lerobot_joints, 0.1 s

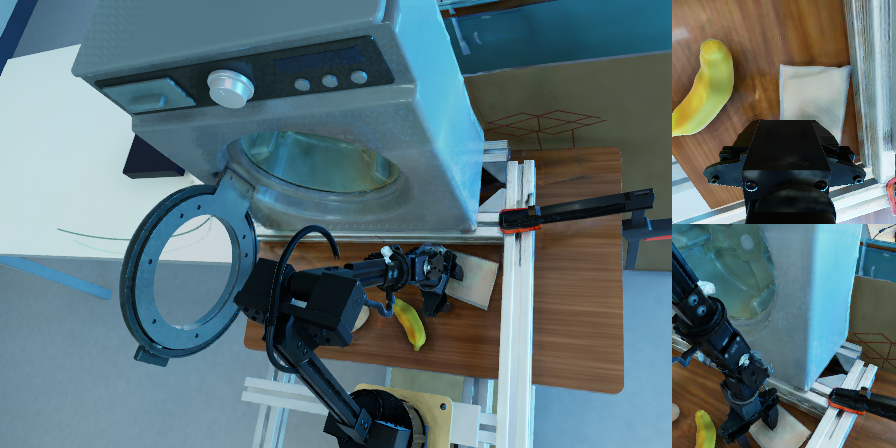R joints -8 17 53 -8 16 -75, 218 -38 21, 11 -3 -99, 96 -25 11, 40. Camera 7 -250 812, 33 45 -83, 18 -90 -41
{"j1.pos": -8.2, "j2.pos": 16.5, "j3.pos": 52.9, "j4.pos": -7.9, "j5.pos": 15.9, "j6.pos": -75.4, "grip.pos": 78}

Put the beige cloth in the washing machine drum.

{"j1.pos": -8.2, "j2.pos": 18.2, "j3.pos": 52.8, "j4.pos": -8.3, "j5.pos": 14.0, "j6.pos": -74.5, "grip.pos": 80}
